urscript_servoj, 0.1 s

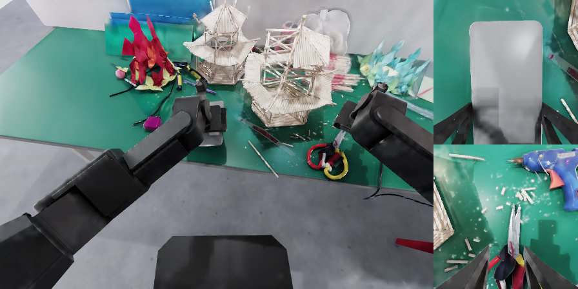R joints -25 42 41 -99 -47 -71 67, 541 -359 79, 34 -21 -92, -58 -82 -2, 40. L joints 29 -13 -51 92 37 47 -69, 567 44 62, 38 -22 -90, -8 -98 20, 78. Torso joints 69. Base. Camera 217 26 550, 50 0 -87, -1 -100 0
servoj([-0.4303, 0.7297, 0.7100, -1.7225, -0.8213, -1.2364, 1.1660]) # right
rq_move(153) # right
servoj([0.5104, -0.2355, -0.8933, 1.6068, 0.6517, 0.8248, -1.2049]) # left
rq_move(56) # left
set_torso([0.069])
set_base([0.000, 0.000, 0.0000])

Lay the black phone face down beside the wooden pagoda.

servoj([-0.4061, 0.6883, 0.6680, -1.6393, -0.8318, -1.1649, 1.1209]) # right
rq_move(152) # right
servoj([0.5651, -0.1713, -0.9883, 1.4972, 0.5554, 0.9261, -1.2773]) # left
rq_move(160) # left
